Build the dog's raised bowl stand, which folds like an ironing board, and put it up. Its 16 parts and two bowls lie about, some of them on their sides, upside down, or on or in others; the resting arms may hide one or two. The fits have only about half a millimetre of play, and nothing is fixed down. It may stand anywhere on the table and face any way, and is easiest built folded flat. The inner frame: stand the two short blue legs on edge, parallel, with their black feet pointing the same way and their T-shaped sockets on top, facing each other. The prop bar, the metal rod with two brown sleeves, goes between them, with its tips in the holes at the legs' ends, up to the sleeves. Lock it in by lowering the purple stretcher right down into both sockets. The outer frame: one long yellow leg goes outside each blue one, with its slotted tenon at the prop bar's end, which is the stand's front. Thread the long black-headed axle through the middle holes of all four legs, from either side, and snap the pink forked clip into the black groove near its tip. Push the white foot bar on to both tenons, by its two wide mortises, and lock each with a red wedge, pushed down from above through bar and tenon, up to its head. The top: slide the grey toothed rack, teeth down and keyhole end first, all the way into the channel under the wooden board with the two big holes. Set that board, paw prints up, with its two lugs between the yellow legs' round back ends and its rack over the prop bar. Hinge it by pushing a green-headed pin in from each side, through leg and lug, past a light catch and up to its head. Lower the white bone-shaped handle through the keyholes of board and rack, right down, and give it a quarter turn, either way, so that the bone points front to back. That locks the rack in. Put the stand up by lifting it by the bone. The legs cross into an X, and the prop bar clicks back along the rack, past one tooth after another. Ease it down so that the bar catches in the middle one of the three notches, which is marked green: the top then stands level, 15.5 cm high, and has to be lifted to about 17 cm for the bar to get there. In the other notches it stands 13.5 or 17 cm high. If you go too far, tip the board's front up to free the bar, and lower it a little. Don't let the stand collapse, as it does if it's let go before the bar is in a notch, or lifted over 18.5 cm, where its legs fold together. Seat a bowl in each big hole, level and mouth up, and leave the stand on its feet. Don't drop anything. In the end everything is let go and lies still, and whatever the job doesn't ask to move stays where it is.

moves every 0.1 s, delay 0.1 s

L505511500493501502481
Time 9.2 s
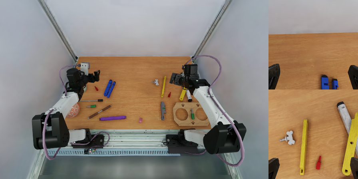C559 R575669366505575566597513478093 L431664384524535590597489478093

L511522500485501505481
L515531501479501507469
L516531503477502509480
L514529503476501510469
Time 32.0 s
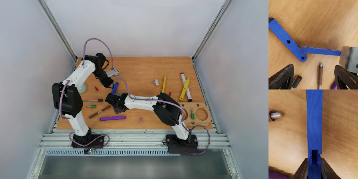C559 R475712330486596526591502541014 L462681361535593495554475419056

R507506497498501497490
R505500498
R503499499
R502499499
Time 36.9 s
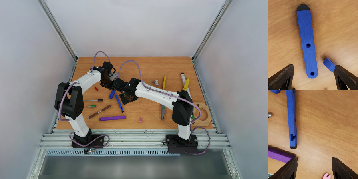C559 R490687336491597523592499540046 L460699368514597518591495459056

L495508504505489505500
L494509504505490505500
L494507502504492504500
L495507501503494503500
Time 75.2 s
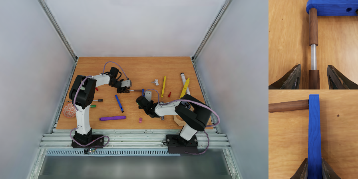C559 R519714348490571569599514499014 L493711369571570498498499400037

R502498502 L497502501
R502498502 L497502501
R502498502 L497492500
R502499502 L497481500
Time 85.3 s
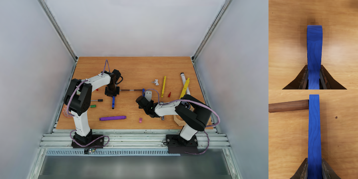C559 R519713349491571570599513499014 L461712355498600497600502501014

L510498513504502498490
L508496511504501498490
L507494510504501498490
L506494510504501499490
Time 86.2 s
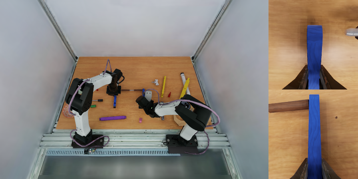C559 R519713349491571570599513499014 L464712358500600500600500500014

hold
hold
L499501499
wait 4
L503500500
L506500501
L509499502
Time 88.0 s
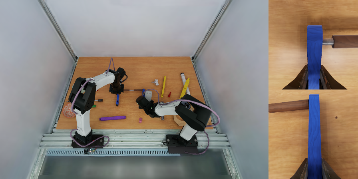C559 R519713349491571570599513499014 L469712361501600501600499497014

L500499496
L499499496
L499499496
L499499497
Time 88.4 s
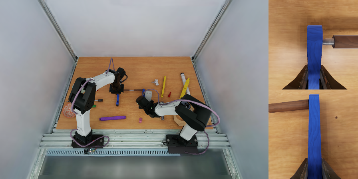C559 R519713349491571570599513499014 L469712361501600501600499499014

L499500497
L499499498
L499499498
hold
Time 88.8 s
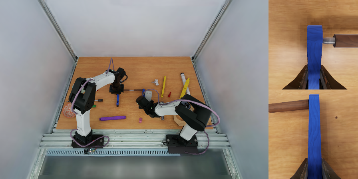C559 R519713349491571570599513499014 L469712360500600501600500500014

hold
L500500498
L501500498
L502499498
L503498499
L503498499
L503498500
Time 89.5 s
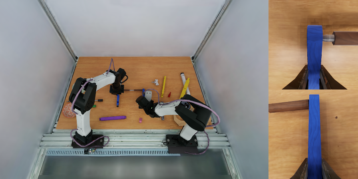C559 R519713349491571570599513499014 L470712359500600500600500499014

L503499500
L502500500
L502501500
L501502500
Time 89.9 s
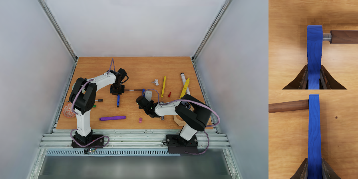C559 R519713349491571570599513499014 L470712359500600500600500499014

L501502500
L502502501
L502503501
L503503501
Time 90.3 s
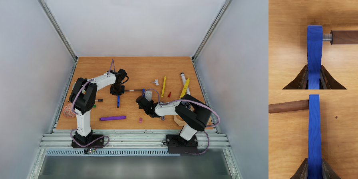C559 R519713349491571570599513499014 L470712358500600499600500500014

L502504501
L503504502
L503504502
L503504502
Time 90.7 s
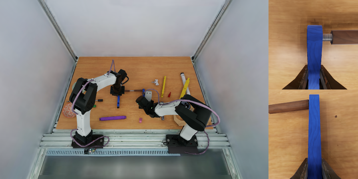C559 R519714348492571570599513499014 L470713357499600499600501500014

L504502502
R499499501 L504500503
R499499501 L505498504
R499499501 L506497505
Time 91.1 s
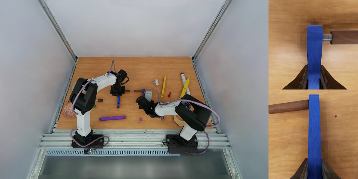C559 R519714348492571570599513499014 L471713357499600499600501500014

R499499501 L509497506
R499499501 L511497506
R499499501 L511497507
R499499501 L508498507
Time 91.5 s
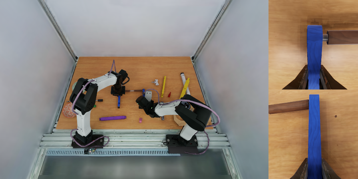C559 R519714349492571570599513499014 L472713357499600500600501499014

R500499501 L505499507
L503500506
L503500506
L503500506
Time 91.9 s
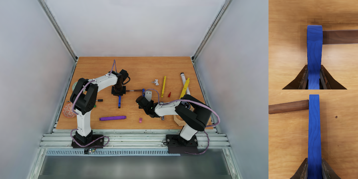C559 R519713349491571570599513499014 L473712357500600500600500500014

L503501506
L503501506
L502502504
L502501503
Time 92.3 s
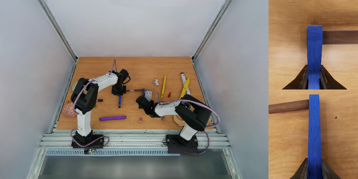C559 R519713349492571570599513498014 L473712358499600500600501500014

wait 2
R499500499500500499490 L502500500
R498500498500499497490 L504501499
R498500499500500495490 L504501499
R498500499500500494490 L504501499
R498500499499500493490 L503500499
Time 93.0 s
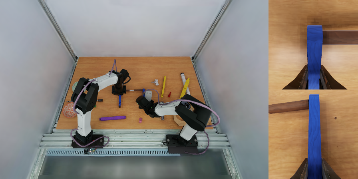C559 R519713349493571570599512498014 L473712358499600500600501500014

R498501498499500492490 L503500499
R498502498499499492490 L503500499
R498504497499499491490 L503500499
R498505496499499491490 L503500499
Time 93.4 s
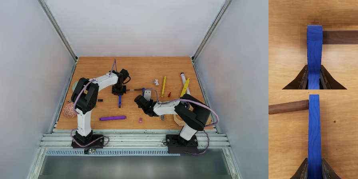C559 R519712350496570571600508497014 L473712358499600500600501500014

R498505495498499491490 L503500499
R497504494498498492490 L502500500
R497504494498498494490
R498506495498498496490 L500502501
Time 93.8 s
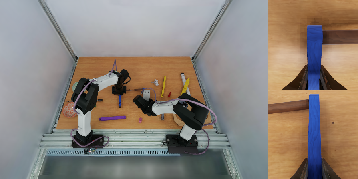C559 R519712350501570571600502496014 L473713358499600500600501500014

R500509496498498497490 L498503501
R501511496498498497490 L497505501
R501512496498498497490 L496506501
R501512496498498497490 L496507500
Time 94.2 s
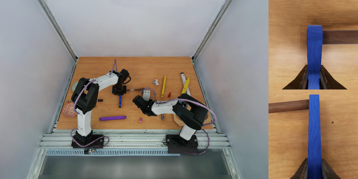C559 R520713350502570571600501496014 L474713359499600501600501500014

R500511496498498498490 L496508499
R500510496498498498490 L495509498
R499510496 L495509497
R499509496 L495508497
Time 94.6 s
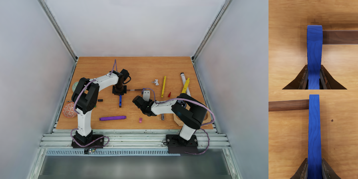C559 R520714350503571571600500496014 L474713359500600502600500500014

R499509497 L494507497
R499507497 L495506497
R499507496 L494506497
R499507497 L494506497
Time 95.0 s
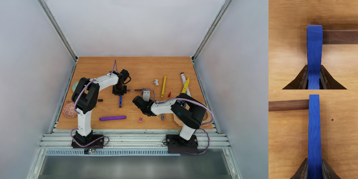C559 R520714350503571570600500496014 L474714359500600502600500500014

R499507496 L495505497
R500507496 L496503498
R500506496 L497502498
R501505496 L497502498
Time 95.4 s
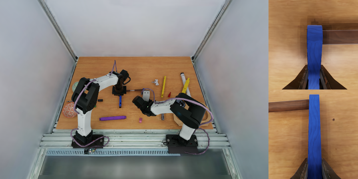C559 R520715350503571571600500496014 L474715359501600501600499500014

R501504496 L497502498
R501503496 L497502498
R500502497 L496501499
L496501499
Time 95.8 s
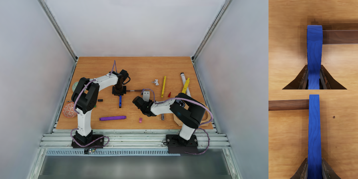C559 R520716349502572570600500497014 L474715359501600500600499500014

L496502499
L496501499
R500500499500500500533 L496501499500500502533
R500500499500500500533 L496501499500500502533
R501500499500500500529 L496501499500500502528
R506501502 L497499500
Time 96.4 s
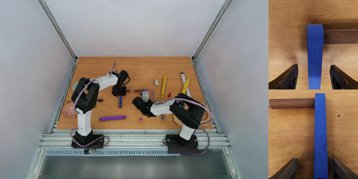C559 R518716348499572570600501500046 L474716358501600500600499499045

R508501502500503498500 L497498500
R508501502500503498500 L498498500
R507501502 L498498499
R507490501 L498488500
R506479501 L499478501
R506467501 L499466501
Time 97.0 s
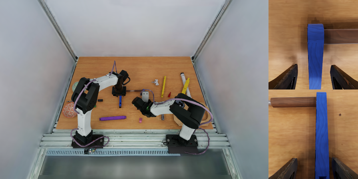C559 R519716348501573569600499500046 L473715357500600499600500499045

R503454504 L500455503
R491454501503498502500 L492448504
R484462496503494502500 L483443502503499499500
R483474491502492501500 L480445500503499499500
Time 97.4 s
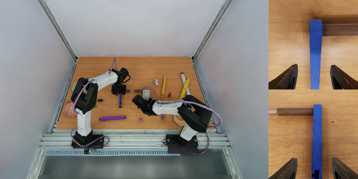C559 R518706348500572569600500500046 L473707358500600498600500499045

R480482488501488500507 L473445501503499499500
R477483488501485501507 L470447501
R475483489501482502500 L468448500
R479485492501485503500 L476458500
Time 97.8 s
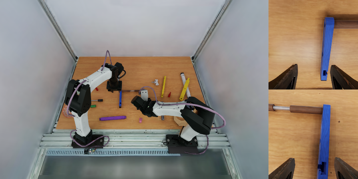C559 R515705344496573569599497510052 L466697358500600498600500501045

R476487489502481503500 L486469499503502500500
R473490485502477503500 L494479498502502500500
R468492481501472503500 L498484499502502500500
R463490480501470504500 L499484501503501499500
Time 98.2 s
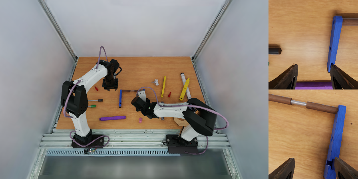C559 R511705341486573566597496526052 L461691358500600497600500501045

R461488480502469506500 L500484503504501499500
R460488479502468506500 L500486503504501499500
R461488478502467506500 L500488502503500499500
R459487478502467506500 L500493501
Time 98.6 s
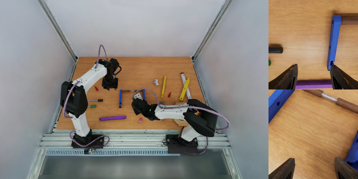C559 R502706336467575558585497553052 L461688358500600500600500500045

R459487477502467506500 L500498500
R460488475502466506500
R460490475502466505500 L499502500
R460491474502466505500 L499502500
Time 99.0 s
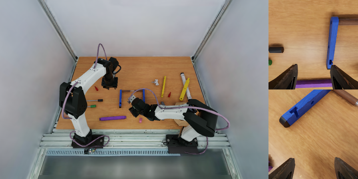C559 R494705330451574546567498574052 L461687358501600501600499500045

R460493475501466505500 L500502500
R458491477501466506500 L499502500
R456486478502466507500 L499502500
R455483479502466508500 L499502500
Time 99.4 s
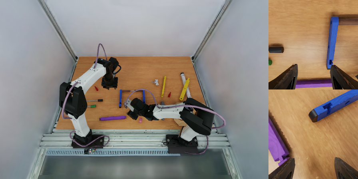C559 R488709324442576529544499590053 L461687358501600501600499500045

R457483479502468508500 L500502500
R462484479501471507500 L500502500
R468487480501475506500 L500502500
R476488482500480505500 L500502500
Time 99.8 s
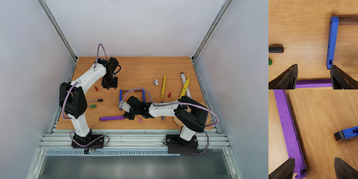C559 R479707320434574515521499598053 L461687358501600501600499500045

R479490483500482504500
R481490484499484504500
R480490485499485504500
R480490485499485504500
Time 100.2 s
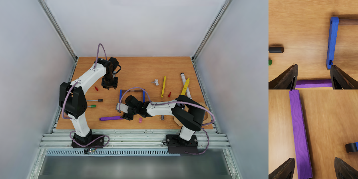C559 R476707318433573508510499600053 L461687358501600501600499500045

R480490485499485504500
R481490485499485504500
R484489487499488504500
R487489489498491504500
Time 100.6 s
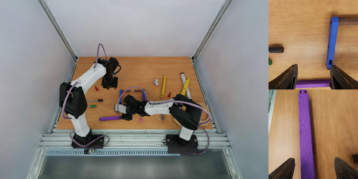C559 R474708316432573502501498600053 L461687358501600501600499500045

R488489490498493504500
R488489491498494504500
R488489492499494504500
R488489492499494504500
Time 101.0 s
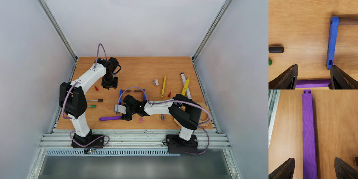C559 R473708315432573500499499600053 L461687358501600501600499500045

R490490493499495503500
R494494495499497502500
R498499498
R501501499
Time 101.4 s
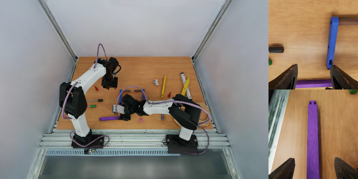C559 R470705314429571496494500600053 L461687358501600501600499500045

hold
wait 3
R492509500
R485515500
R483517500
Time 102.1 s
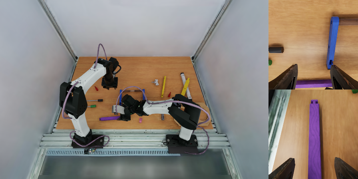C559 R470706313430572495494501600053 L461687358500600500600500500045

R481513502
R481506505502503503500
R480502508503503504500
R482501508502504504500
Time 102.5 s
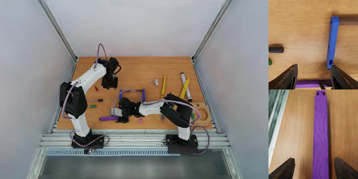C559 R467713311432573492491502600053 L461687358500600500600500500045

R486501507502504503500
R487501507502504503500
R486500506502504503500
R486501506502504503500
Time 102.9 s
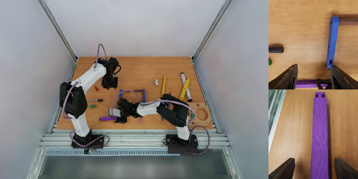C559 R464715311432573493491501600053 L461687358500600500600500500045

R486501506501504503500
R489500507501504503500
R491498507501504503500
R494497506501504502500
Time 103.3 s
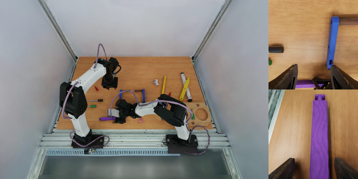C559 R462716311431572493491501600053 L461687358500600500600500500045

R495497506501504502500
R495497506501504502500
R495497505501503502500
R496498504
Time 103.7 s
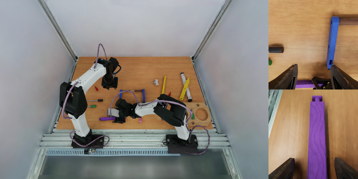C559 R461716312431572495493501600053 L461687358500600500600500500045

R497498502
R499499501
hold
hold
